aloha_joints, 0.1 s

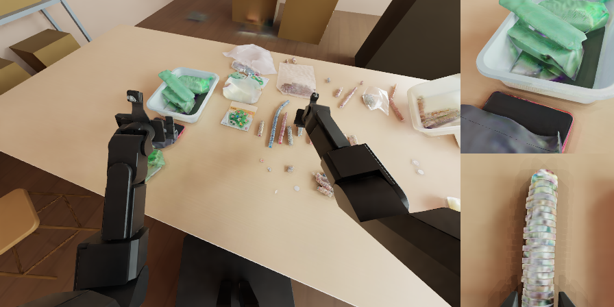R joints -33 15 17 -56 -24 -23 55, 695 -312 17, 48 -15 -87, -30 -95 0, 23. L joints 1 -10 2 114 3 1 -51, 561 265 196, 91 8 -41, 4 -99 -12, 99. Torso joints 60. Base. Camera 218 25 562, 50 0 -86, -1 -100 0
[0.025, -0.172, 0.037, 1.998, 0.046, 0.016, -0.886, 0.99, -0.573, 0.261, 0.301, -0.974, -0.410, -0.393, 0.959, 0.23, 0.060, 0.000, 0.000, 0.000]

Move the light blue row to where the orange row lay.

[0.025, -0.172, 0.037, 1.998, 0.046, 0.016, -0.886, 0.99, -0.576, 0.259, 0.301, -0.972, -0.411, -0.393, 0.963, 0.41, 0.060, 0.000, 0.000, 0.000]
